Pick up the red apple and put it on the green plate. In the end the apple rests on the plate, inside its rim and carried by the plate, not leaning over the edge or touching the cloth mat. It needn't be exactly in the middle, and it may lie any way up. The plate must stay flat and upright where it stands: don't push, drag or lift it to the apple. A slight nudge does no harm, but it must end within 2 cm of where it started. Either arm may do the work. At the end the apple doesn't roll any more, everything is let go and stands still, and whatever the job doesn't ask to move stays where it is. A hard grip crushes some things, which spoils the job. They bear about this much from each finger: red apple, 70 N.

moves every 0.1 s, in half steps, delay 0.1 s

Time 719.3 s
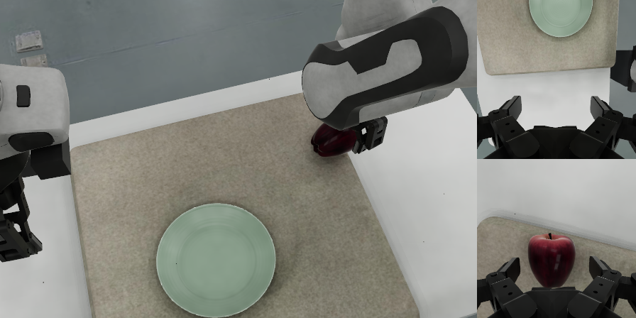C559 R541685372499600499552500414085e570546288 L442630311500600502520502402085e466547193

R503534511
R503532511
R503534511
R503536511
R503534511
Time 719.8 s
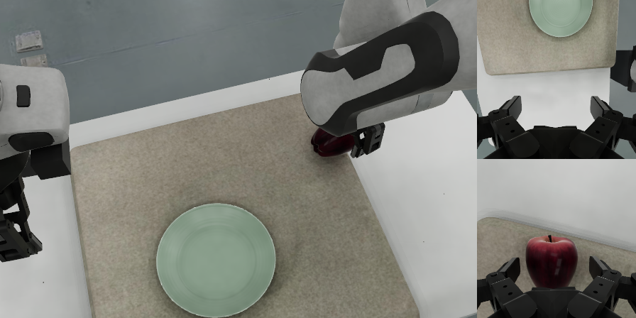C559 R541687372499600499552500414085e569547291 L442630311500600502520502402085e466547193

R503530509
R503526511501498498460
R503522511501498498460
R503518511501498498460
R503518509501498498460
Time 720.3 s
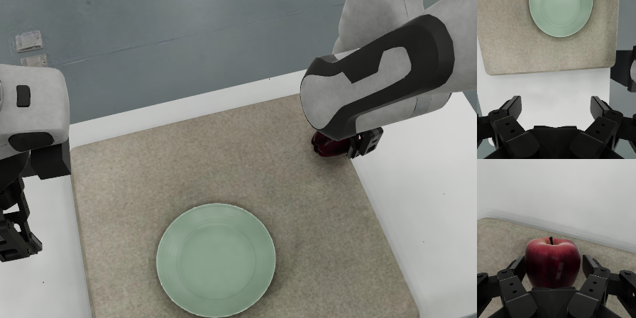C559 R541689373499600500552500414064e569547292 L442630311500600502520502402085e466547193

R501518509501498498460
R501518509501498498460
R501516509501498498460
R501516509
R501514509
R501514509
R501514509
R501514509
R501514509
R501514509
R501514509
R501514509
R501514509
R501514509
R501514509
R496488501
R489462495
R465438470
R443416447
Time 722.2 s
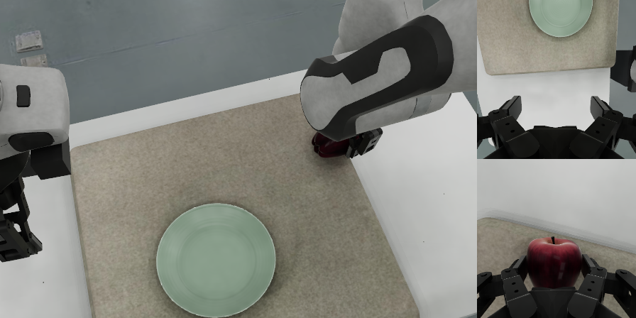C559 R541689373499600500552500415064e569547291 L442630311500600502520502402085e466547193

R429412426
R426418413
R433430406
R457450422499506496490
R460460425499506496490
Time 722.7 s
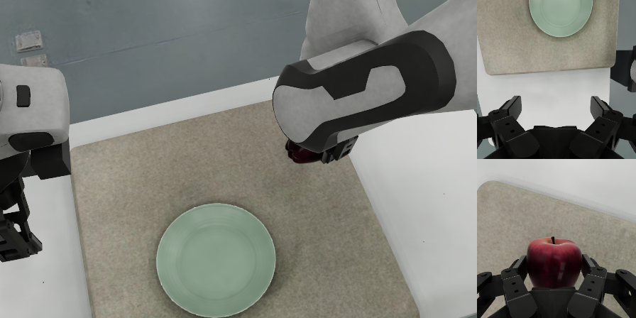C559 R527679363499600500554501416064e569543282 L442630311500600502520502402085e466547193

R458466424499506498490
R447466419501506498490
R457468430
R454470425
R453472423501506498490
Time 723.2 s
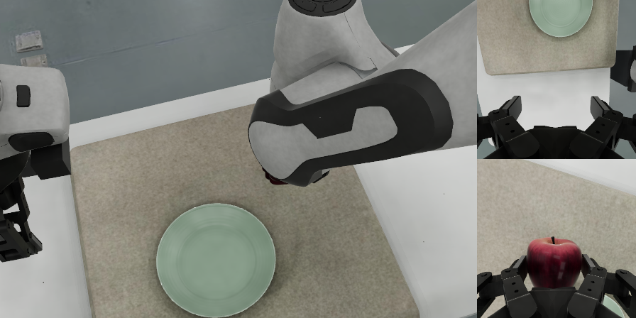C559 R517677352500600500555500416064e568542275 L442630311500600502520502402085e466547193

R446474417501506498490
R457476430500506500490
R455478428500506500490
R454482425500508500490
R446486418500508500490
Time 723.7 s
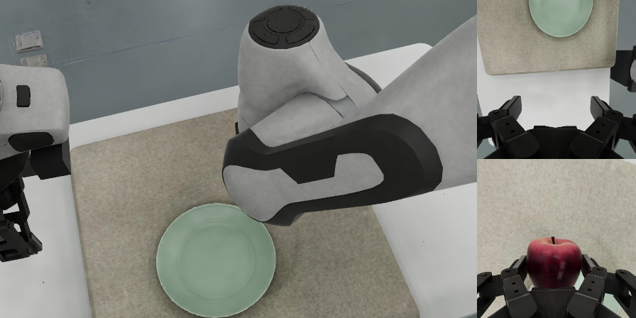C559 R508677342500600500555500416064e567541272 L442630311500600502520502402085e466547193

R456486432500508500490
R454492432502506501490
R454500432502506501490
R450506430502506501490
R461506444502506501490
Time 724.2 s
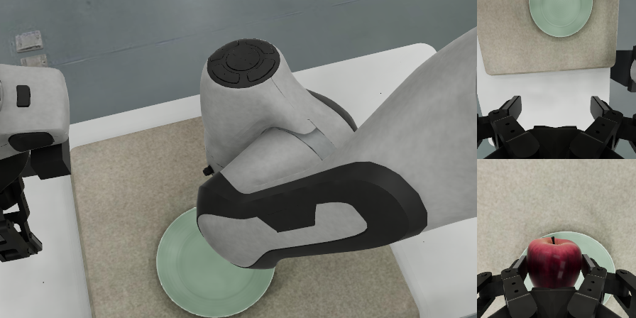C559 R498678330501600499555499416064e565541270 L442630311500600502520502402085e466547193

R465516452502506501490
R469522463502506501490
R472526468502506501490
R475526471502506501490
R480520477
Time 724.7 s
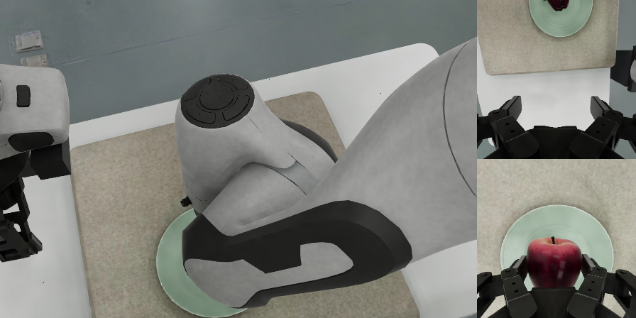C559 R492682323500600499554499416064e562542271 L442630311500600502520502402085e466547193

R484516483
R489514488
R490514491
R490514491
R490514491
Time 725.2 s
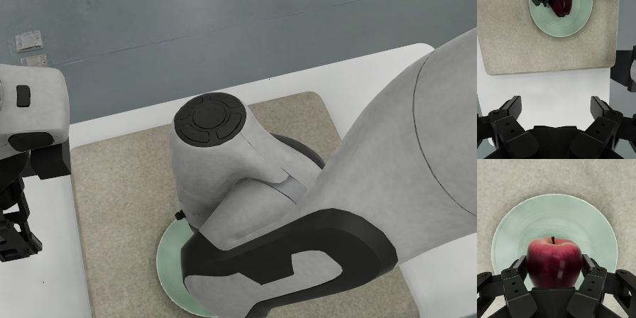C559 R491686321500600499554499416064e560543274 L442630311500600502520502402085e466547193

R491514489
R490510491
R492510491
R492510491
R493510489
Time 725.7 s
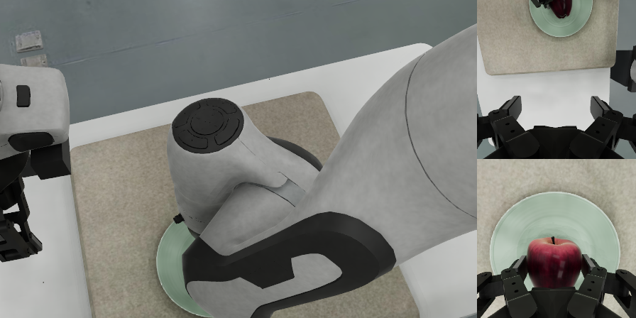C559 R490686321500600499554500416064e560543274 L442630311500600502520502402085e466547193

R493510489
R493510489
R495510490
R497510491
R498510493
R500510494
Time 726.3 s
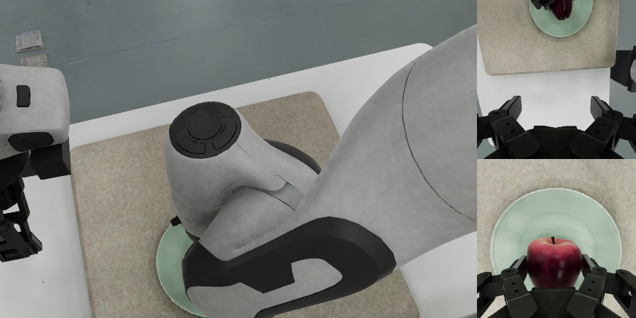C559 R489686320499600500553501415064e559543275 L442630311500600502520502402085e466547193

R502508494
R502508494
R502508494499502498521
R502508494499502498521
R502508494499502498521
R502508494499502498516
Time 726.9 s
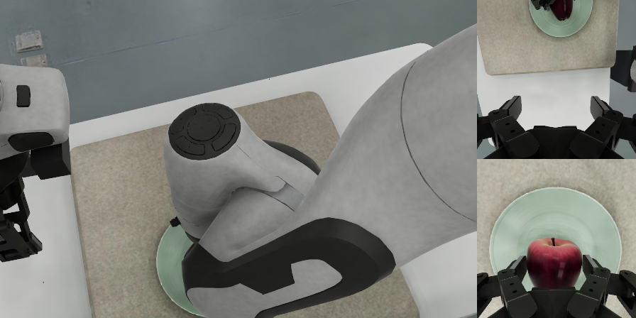C559 R489687320500600500553500415075e559543275 L442630311500600502520502402085e466547193

hold
R500492508
R499488510
R498488508
R498488506
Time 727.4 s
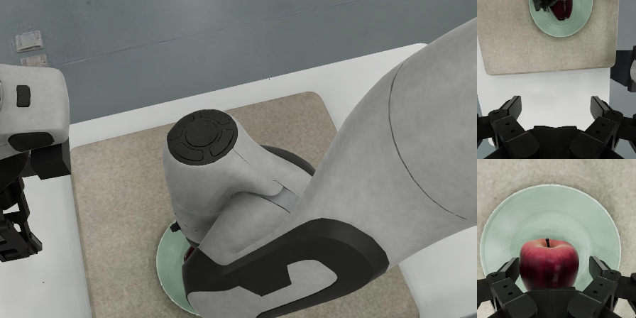C559 R489689319500600499552499414085e558544276 L442630311500600502520502402085e466547193

R499490502
R502492501
R504494499
R505470497
R505446497
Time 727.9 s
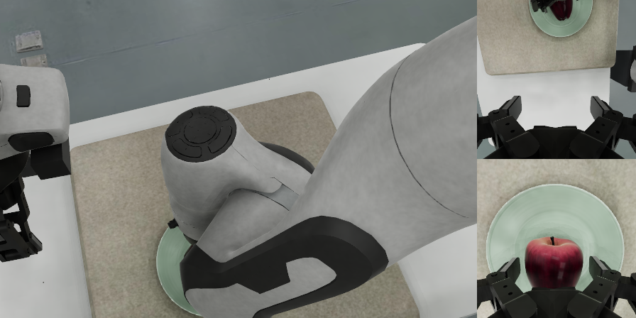C559 R489688320500600500552500414085e559543274 L442630311500600502520502402085e466547193

R506406495
R504374493
R501364490
R502368488
R500412485497494503500
